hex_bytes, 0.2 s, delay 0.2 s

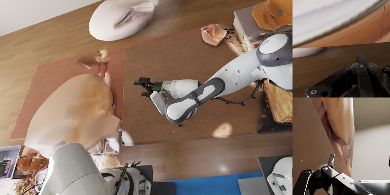R -280 747 461, -93 22 29, -15 -96 24, 88. L -744 931 114, 35 0 94, 94 0 -35, 0. Camera 856, -27 85 46, 95 30 0

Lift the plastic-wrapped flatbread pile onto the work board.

80080080080080080000089F7FC7CD800800800FF1
